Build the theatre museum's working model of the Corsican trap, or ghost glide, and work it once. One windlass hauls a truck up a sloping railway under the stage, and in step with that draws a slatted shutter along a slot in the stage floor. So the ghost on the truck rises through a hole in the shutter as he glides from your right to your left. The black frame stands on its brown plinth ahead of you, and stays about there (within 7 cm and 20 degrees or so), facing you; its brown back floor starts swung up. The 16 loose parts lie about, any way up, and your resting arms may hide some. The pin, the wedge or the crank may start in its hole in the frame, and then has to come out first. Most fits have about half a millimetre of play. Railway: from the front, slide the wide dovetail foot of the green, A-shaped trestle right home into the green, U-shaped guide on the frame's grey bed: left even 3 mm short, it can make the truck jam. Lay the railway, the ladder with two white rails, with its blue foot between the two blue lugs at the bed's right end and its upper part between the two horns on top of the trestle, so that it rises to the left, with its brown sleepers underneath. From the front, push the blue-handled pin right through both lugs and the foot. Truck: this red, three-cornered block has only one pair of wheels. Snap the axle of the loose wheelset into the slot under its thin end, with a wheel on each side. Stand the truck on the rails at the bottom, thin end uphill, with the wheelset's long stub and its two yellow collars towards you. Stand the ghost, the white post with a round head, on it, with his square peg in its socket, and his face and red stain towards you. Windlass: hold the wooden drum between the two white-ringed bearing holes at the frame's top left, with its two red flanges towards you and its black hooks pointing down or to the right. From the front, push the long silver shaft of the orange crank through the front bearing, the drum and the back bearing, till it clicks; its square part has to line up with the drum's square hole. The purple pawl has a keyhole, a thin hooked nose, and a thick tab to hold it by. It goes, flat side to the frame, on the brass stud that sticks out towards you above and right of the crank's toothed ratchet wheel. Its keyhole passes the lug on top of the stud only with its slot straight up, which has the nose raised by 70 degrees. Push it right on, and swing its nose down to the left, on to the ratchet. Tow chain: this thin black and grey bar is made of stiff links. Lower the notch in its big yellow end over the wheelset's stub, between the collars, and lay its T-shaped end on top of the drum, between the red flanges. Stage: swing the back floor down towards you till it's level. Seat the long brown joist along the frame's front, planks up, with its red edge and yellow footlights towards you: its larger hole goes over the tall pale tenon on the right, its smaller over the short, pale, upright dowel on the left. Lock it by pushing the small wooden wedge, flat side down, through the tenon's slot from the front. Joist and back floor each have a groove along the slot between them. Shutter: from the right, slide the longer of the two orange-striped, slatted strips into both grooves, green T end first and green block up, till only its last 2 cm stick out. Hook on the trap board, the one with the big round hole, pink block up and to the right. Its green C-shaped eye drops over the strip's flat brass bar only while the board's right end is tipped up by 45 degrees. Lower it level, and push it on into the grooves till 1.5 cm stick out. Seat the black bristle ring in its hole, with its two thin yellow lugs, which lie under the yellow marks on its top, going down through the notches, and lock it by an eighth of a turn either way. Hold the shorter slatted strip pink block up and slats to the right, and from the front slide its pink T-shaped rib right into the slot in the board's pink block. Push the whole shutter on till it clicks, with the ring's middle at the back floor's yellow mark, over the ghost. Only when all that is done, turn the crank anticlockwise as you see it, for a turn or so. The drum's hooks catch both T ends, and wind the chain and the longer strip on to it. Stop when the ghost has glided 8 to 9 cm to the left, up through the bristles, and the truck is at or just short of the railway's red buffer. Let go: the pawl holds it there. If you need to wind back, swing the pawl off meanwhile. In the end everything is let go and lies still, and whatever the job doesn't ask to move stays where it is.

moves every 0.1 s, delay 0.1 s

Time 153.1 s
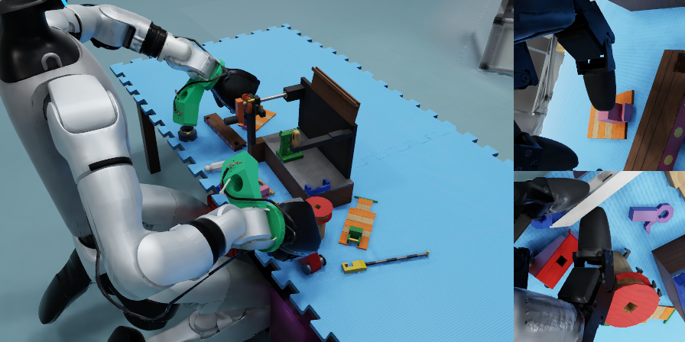C538 R507650402465583544581504558008e473608345 L490648491485580558424453544038e436591479

R484490518512494510496 L484506483484496504506
R485488521514493511496 L485506483485496503506
R485485524516492512496 L486504482485497503505
R485483525517492513496 L485504482485498503505
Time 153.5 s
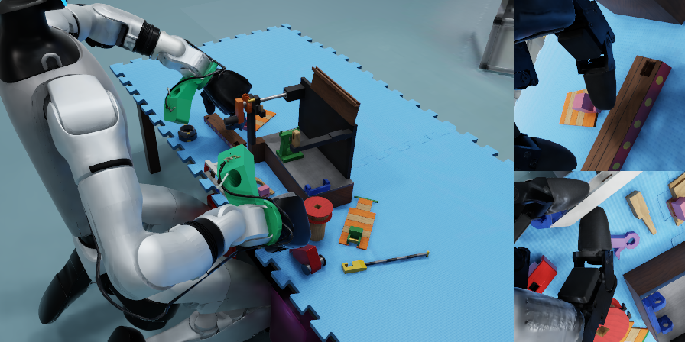C538 R502648407453573550577506564008e473609346 L485650487479587545423457547039e433590480

R485481525517491513496 L485503480484498504505
R486480524517491512496 L483502478483498504505
R487481521516491510496 L484501477483498504505
R488481519515492509496 L484499477483499503505
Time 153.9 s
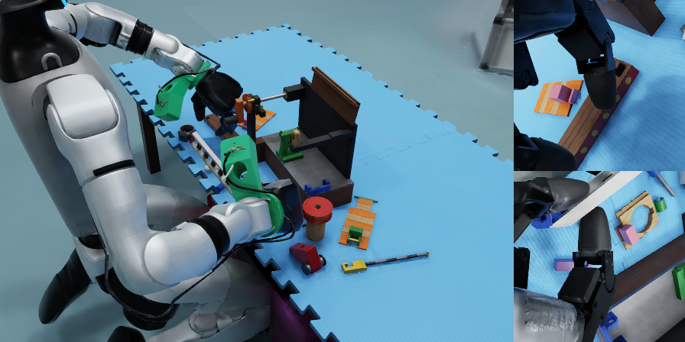C538 R497642416438554557569503572008e474612350 L479650481473592527424462552040e429590481

R489481517514492509496 L486498477483500502500
R489480517514492508496 L486497478484500502500
R489479517515491508496 L488495476484500501500
R488478517516491508496 L489493475483501501500
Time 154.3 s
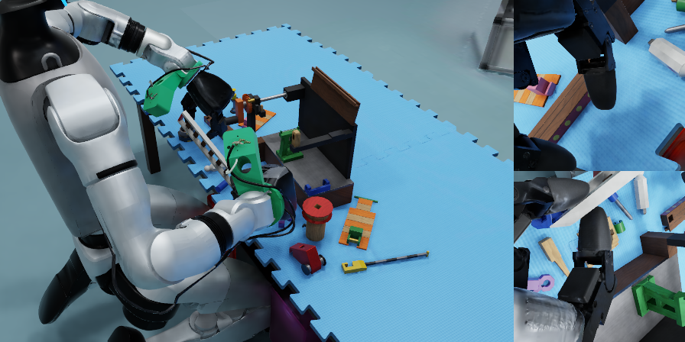C538 R494637421429540557562498579008e475614354 L474649475470595511424469557040e426589482

R489477516517490508496 L491492474483501500500
R489477514516490507496 L493490475483501500500
R491477513516491506496 L496488475484501499500
R491477512515491506496 L498487476484502498500
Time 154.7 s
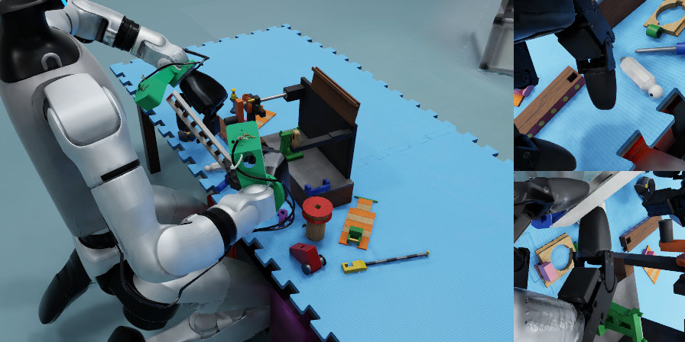C538 R491631426420525555554489584008e476616358 L471646468470595495425479562040e424589483

R493476512515491505496 L501485476484502497500
R494476511515491505496 L503483477484501497500
R495478510514492505496 L506480477484501496500
R496479509513493504496 L508478478483501495500
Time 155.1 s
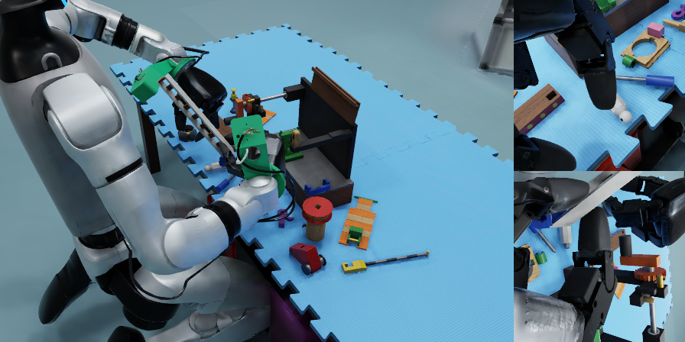C538 R489625430414513549546479586008e477617363 L472641462472594480425492566040e423588483

R497481508511495503496 L510474479482501493500
R498482508510495503496 L512471479481501492500
R499486505507497502496 L513469480481501492500
R500490503505498502496 L513468481481501492500
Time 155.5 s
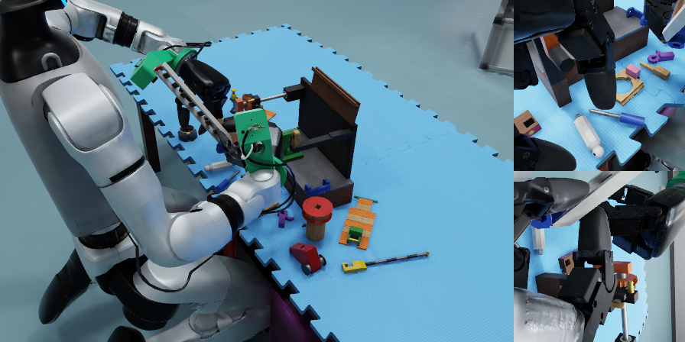C538 R489621433411506546543473586008e478618366 L476632456479590463426510566040e424588483

R499493501504499501496 L512470483482501492500e502507498
R500493501503499501496 L510473485483501492500e502508498
R499493501504499500496 L509475487484501493500
R499493501503500500496 L508476489486502494500
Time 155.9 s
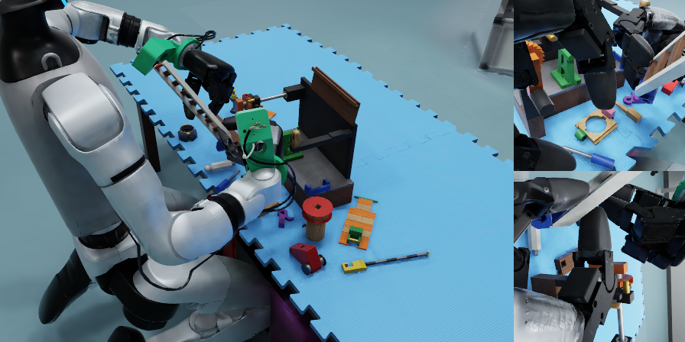C538 R489621433411506545542473586008e478618367 L480623451486584447428528563040e425590482

R499494501 L507479488486502495500
R499496501 L507479489486502494500
L506480489485502495500
L506482489486502496500
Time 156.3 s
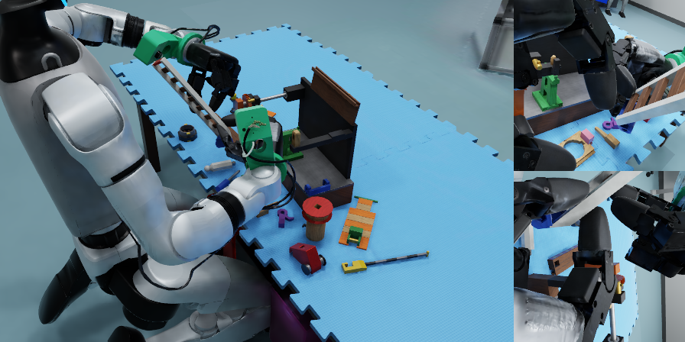C538 R489619433411505545542471586008e479618367 L482618448488577437431539561040e426591482

L504486491489502497500
L503488493491502497500
L502489494492501497500
L502489493492502497500
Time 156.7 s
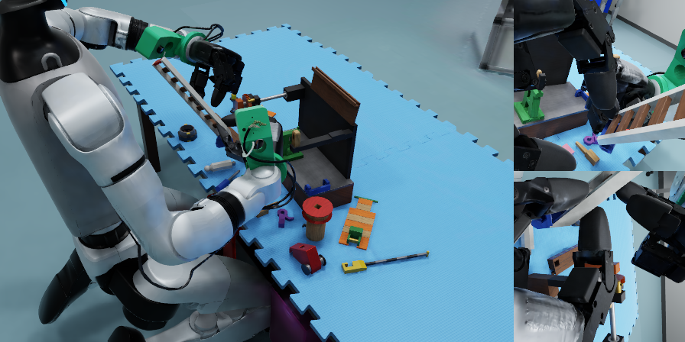C538 R489619433411505545542471586008e479618367 L483614445489570429433548557040e428592481

L502490494493501498500
L502491493493502498500
L501491494493502498500
L501491494493502498500
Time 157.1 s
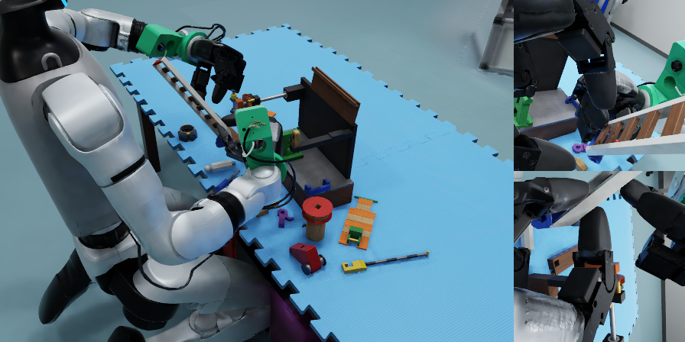C538 R489619433411505545542471586008e479618367 L484612444489566425435552555040e429593481

L501493496495501499500
L500495497496501499500
L500496498
L500496498
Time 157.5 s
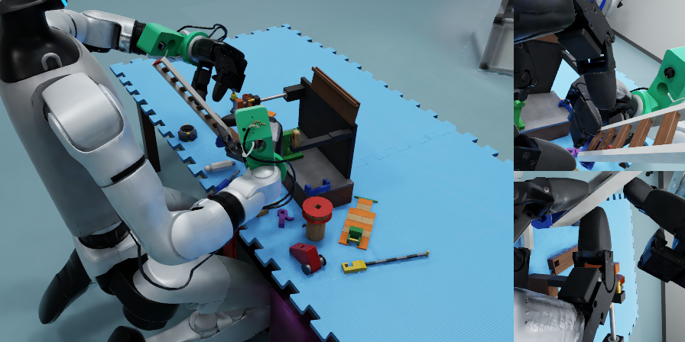C538 R489619433411505545542471586008e479618367 L484611443489564423435554554040e430593480

L499497498
L499497498
L499497498
L499498498
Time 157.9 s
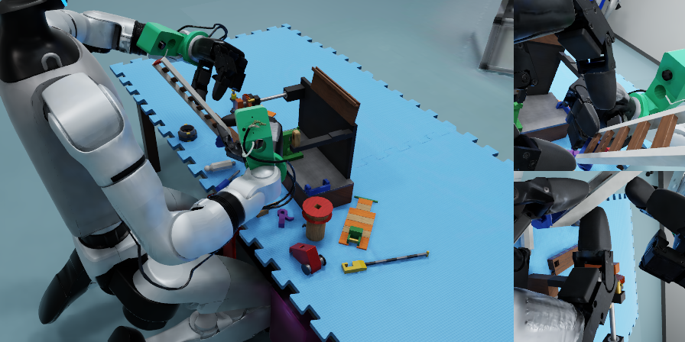C538 R489619433411505545542471586008e479618367 L484610443490562423436555553040e430593480

L500500499
hold
hold
hold
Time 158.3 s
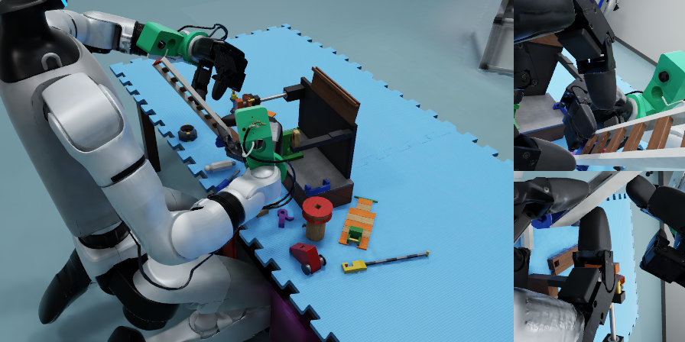C538 R489619433411505545542471586008e479618367 L484610443489562422436556553040e430593480

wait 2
L499502494503499502500
L499504489504498503500
L499506488504498503500
L499508489503499502500
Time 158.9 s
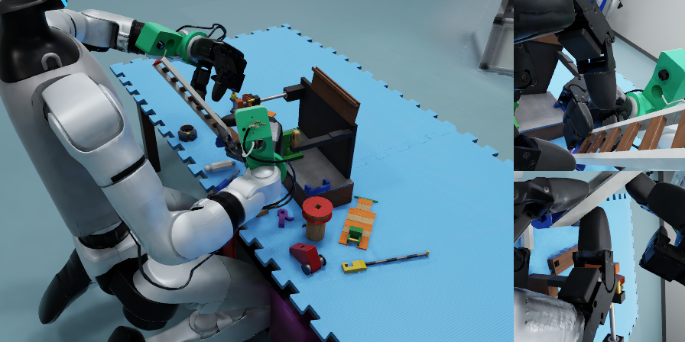C538 R489619433411505545542471586008e479618367 L484610440489563423434553553040e429593481

L499509492
L499508493
L499508494
L499507493
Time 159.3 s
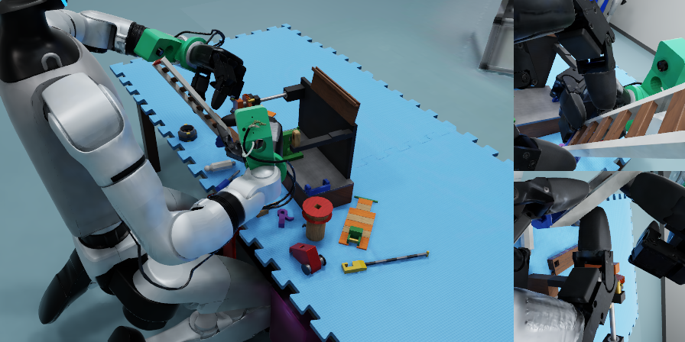C538 R489619433411505545542471586008e479618367 L484612438490564424433552553040e429594481

L499507494
L499505495501501500494
L499505496501500500494
L499504496
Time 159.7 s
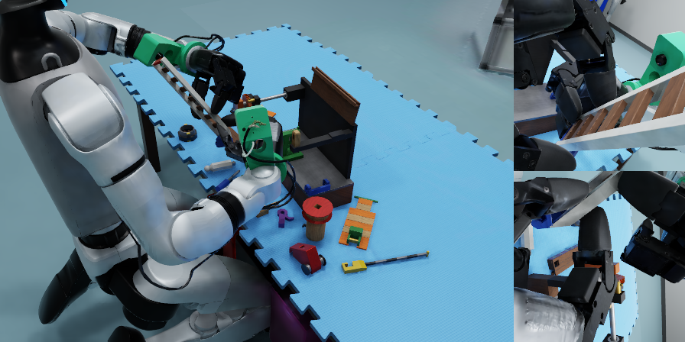C538 R489619433411505545542471586008e479618367 L484613437490564424433552553040e429594480

L499504496
L500503498501501501461
L500503498501501501462
L499503499501501501472
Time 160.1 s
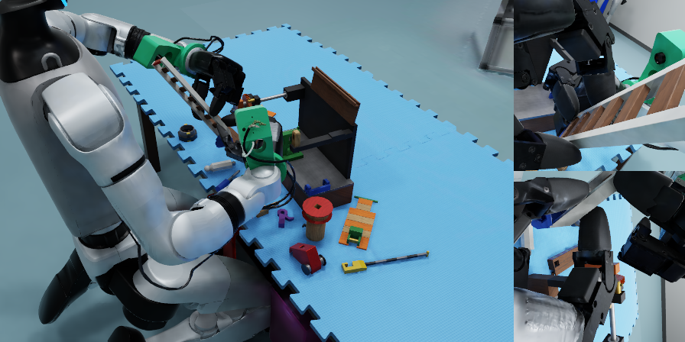C538 R489619433411505546542471586008e479618367 L484614436490564424433552553032e429595480

L499503499501500500472
L499502499501500500472
L499502499
L499502499
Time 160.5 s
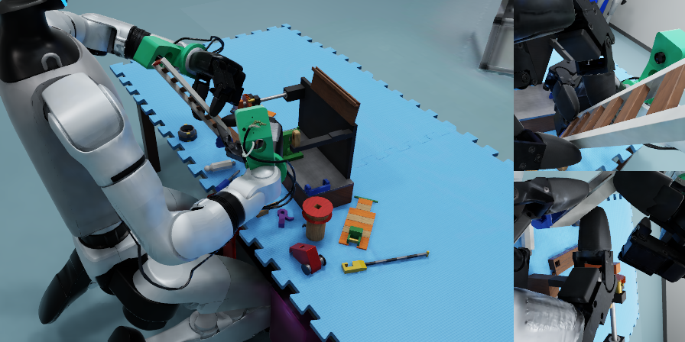C538 R489619433411505545542471586008e479618367 L484614436490564424433552553032e429595480

L499502499
hold
R500499500501500500514
R500499500501500500513
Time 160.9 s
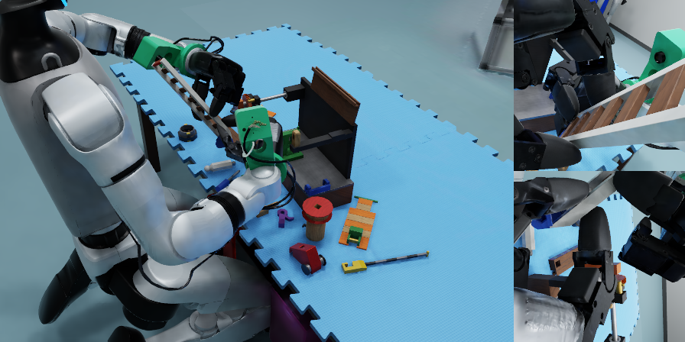C538 R489619433411505545542471586008e479618367 L484614436490565424433552553032e429595480

R500499500501500500509
R501500500500500501505
R501500500500500501505
L501498500
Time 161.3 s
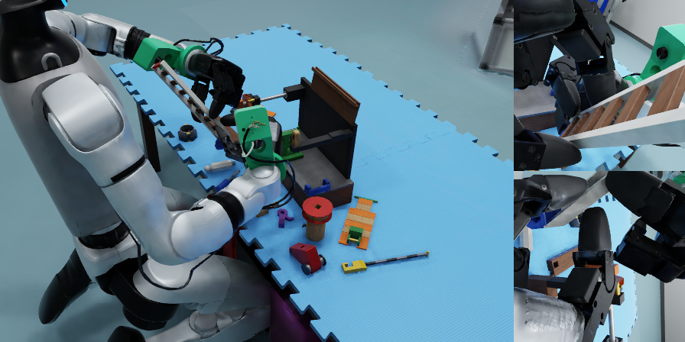C538 R488619433411505545542470586011e478618367 L483615436489565425433551554032e429595480

L501498500
hold
hold
L501498500
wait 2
R507500497
R513500494
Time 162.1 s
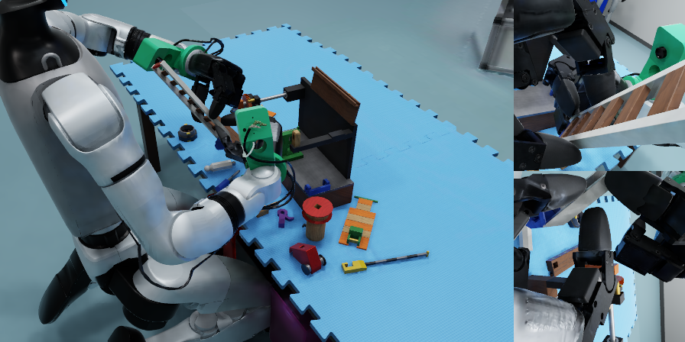C538 R489619433410504544542471586012e479618367 L484615436489565425433551554032e429595480

R514500493
R512500493500500498500
R506500495 L502499508499496498490
R504500497 L504497515499492496490
